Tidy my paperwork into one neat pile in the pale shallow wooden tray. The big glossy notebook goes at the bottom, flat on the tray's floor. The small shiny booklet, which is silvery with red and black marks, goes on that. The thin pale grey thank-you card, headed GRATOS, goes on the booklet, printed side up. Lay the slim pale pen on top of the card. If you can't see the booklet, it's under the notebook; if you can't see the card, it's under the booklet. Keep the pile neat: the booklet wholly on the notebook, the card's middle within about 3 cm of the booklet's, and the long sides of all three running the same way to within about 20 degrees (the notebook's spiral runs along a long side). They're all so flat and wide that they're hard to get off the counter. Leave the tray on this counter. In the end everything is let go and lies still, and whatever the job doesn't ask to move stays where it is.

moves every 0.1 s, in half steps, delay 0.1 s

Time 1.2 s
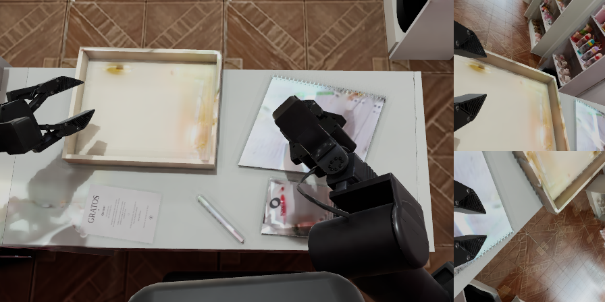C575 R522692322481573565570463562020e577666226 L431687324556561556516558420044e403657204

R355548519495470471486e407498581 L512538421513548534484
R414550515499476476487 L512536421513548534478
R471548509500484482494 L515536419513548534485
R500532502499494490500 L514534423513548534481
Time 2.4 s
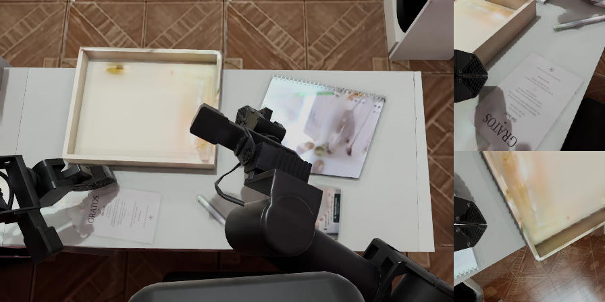C575 R504703325483578561550454573000e562668233 L438709296551582526427557462000e390647206

R500504498
hold
hold
hold
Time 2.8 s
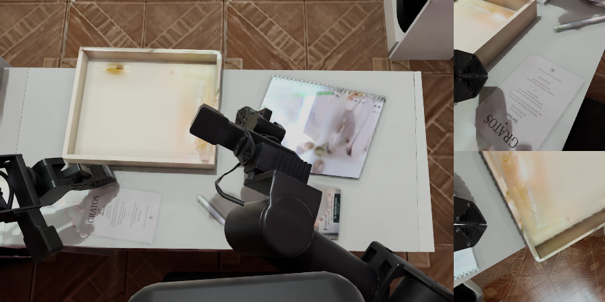C575 R503704325483578560550454573000e562668232 L438708296551582526427557462000e390647206

hold
hold
hold
R498526498 L501520506
R496552496 L503538510
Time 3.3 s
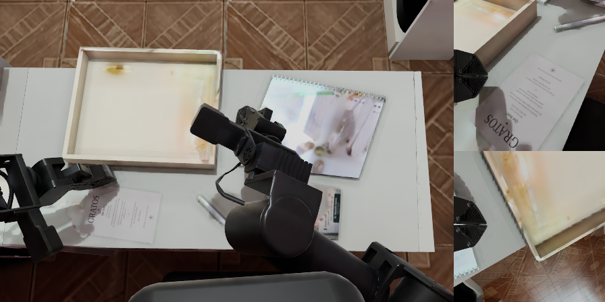C575 R503704325483578561550454573000e562668231 L438709296550582526427557462000e390647207

R499554490498500502500 L505534509
R501538492 L505522509
R528516497 L503510492
R553506498 L501506472
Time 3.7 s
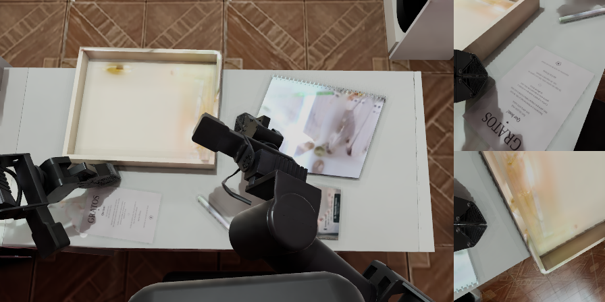C575 R503712324482578560550455574000e562669225 L438714298551582526427557462000e392649208

R580500500 L499508452
R589500499e574492482 L498508443
R599502498e579488480 L498508439
R599498500 L499508438
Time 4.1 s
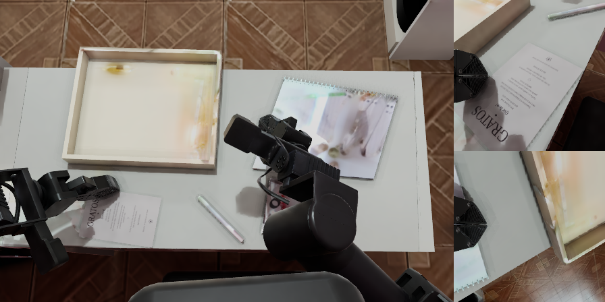C575 R517713324481578560550455574000e572668221 L438714291551582527427557462000e392648202

R599498500 L500506448
R600500501 L498508460
R600500501 L498498478
R601500499 L499488490
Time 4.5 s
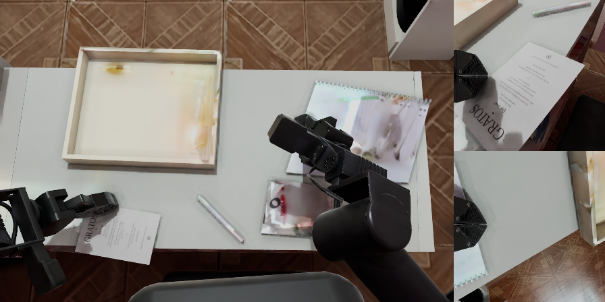C575 R535712324481578560550455574000e585665215 L438714283551582526427557462000e393647194

R583500499 L498488498
R564500499 L498494502
R530490499
R512480501
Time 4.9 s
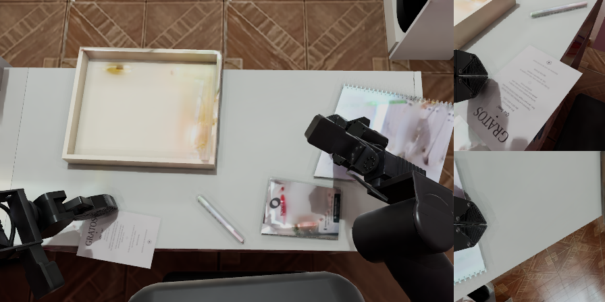C575 R549712323482578560550455574000e592662210 L438713282551582525427557462000e393646194

R500482502
R498488504
R500496502
R500496502
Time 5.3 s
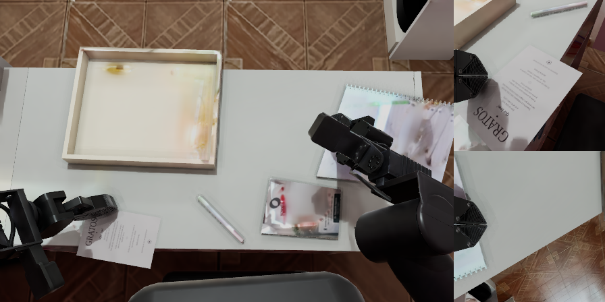C575 R549710323482578560550455574000e593661210 L438713282551582526427557462000e393646194

R500496502
R500496502
R500496502
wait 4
R506474501512490497500 L500472496507496491514
R512450501525482495500 L501446492514490481505
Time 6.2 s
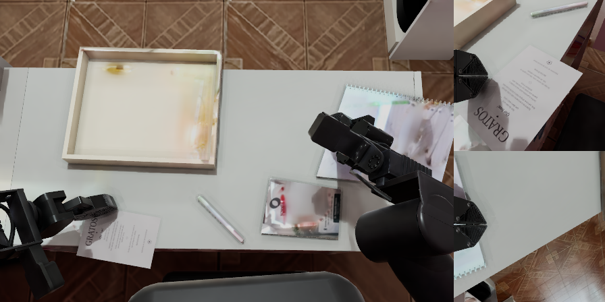C575 R549708324481576562548452573000e596658207 L438711283552580528429559463001e396647190

R559460476531476491514 L496454447523484470506
R593482456533474489506 L494474407530478461500
R625502441532476487506 L487492380529472455506
R625514437529478489500 L486490384531472455506e622478388
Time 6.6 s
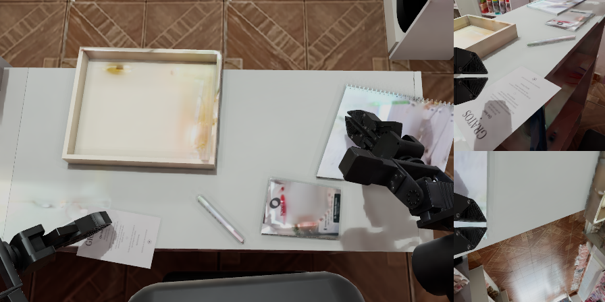C575 R559699321472560575533433566006e606648194 L438704271564562545446579469005e408648176

R629516437527478489500 L488496388535470451513e563420382
R627516437527478489500 L488506364540472448511e530392385
R627512441529478489505 L497550373542474446526e512430429
R625512443527478489505 L504590388542476446521e500482484
